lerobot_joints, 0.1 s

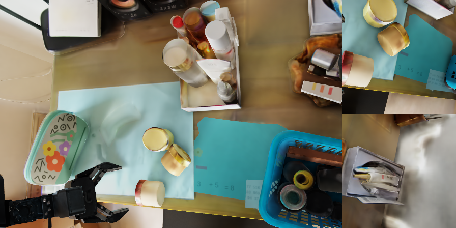R joints 10 -10 -15 -115 7 46 36, 468 -331 163, 80 23 -56, 28 -96 0, 107. L joints -53 74 -114 -134 37 25 3, 182 147 92, 15 -56 -82, -97 -26 0, 85. Camera 290 -186 691, 10 35 -93, 4 -94 -35
{"right_j1.pos": 9.9, "right_j2.pos": -10.3, "right_j3.pos": -15.3, "right_j4.pos": -115.2, "right_j5.pos": 6.9, "right_j6.pos": 45.9, "right_j7.pos": 36.0, "right_grip.pos": 100, "left_j1.pos": -53.3, "left_j2.pos": 74.4, "left_j3.pos": -113.8, "left_j4.pos": -134.0, "left_j5.pos": 37.0, "left_j6.pos": 24.7, "left_j7.pos": 2.9, "left_grip.pos": 80}

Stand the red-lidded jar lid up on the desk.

{"right_j1.pos": 9.9, "right_j2.pos": -10.3, "right_j3.pos": -15.3, "right_j4.pos": -115.2, "right_j5.pos": 6.9, "right_j6.pos": 45.9, "right_j7.pos": 36.0, "right_grip.pos": 100, "left_j1.pos": -52.8, "left_j2.pos": 74.9, "left_j3.pos": -115.5, "left_j4.pos": -129.3, "left_j5.pos": 30.2, "left_j6.pos": 17.2, "left_j7.pos": -3.9, "left_grip.pos": 79}
